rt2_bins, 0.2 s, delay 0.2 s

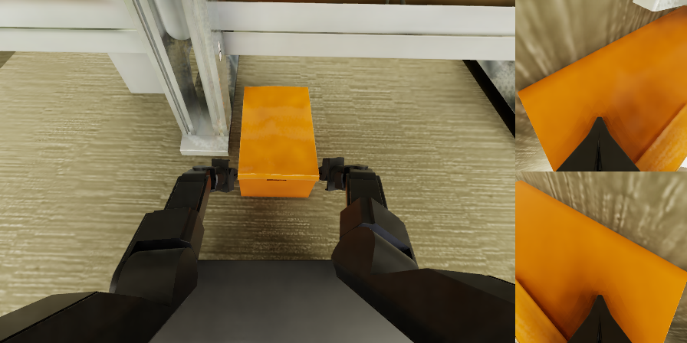R 613 -174 101, 55 51 -66, -77 0 -64, 0. L 609 92 97, 53 -55 -65, 78 0 63, 0. Base. Camera 220 25 777, 50 0 -87, 0 -100 0

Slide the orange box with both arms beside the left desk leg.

0 133 140 128 132 128 126 255 132 140 128 130 128 130 255 128 128 128
